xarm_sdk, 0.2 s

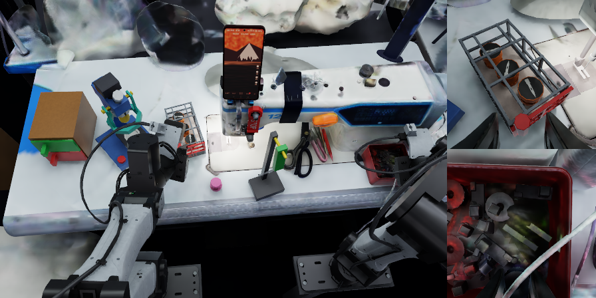R 216 -397 47, 39 0 -92, 0 -100 0, 19. L 296 145 102, 78 -29 -55, -34 -94 0, 35. Camera -105 65 826, 47 -4 -88, -8 -100 0
right.set_servo_cartesian([216.2, -396.8, 46.9, 179.7, -22.9, 0.3])
right.set_gripper_position(168)
left.set_servo_cartesian([296.3, 144.6, 101.9, 179.5, -56.4, -19.8])
left.set_gripper_position(307)

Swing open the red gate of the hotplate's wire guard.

right.set_servo_cartesian([216.1, -396.9, 47.1, 179.7, -22.9, 0.4])
right.set_gripper_position(148)
left.set_servo_cartesian([301.2, 142.1, 89.1, 179.2, -55.8, -19.4])
left.set_gripper_position(306)
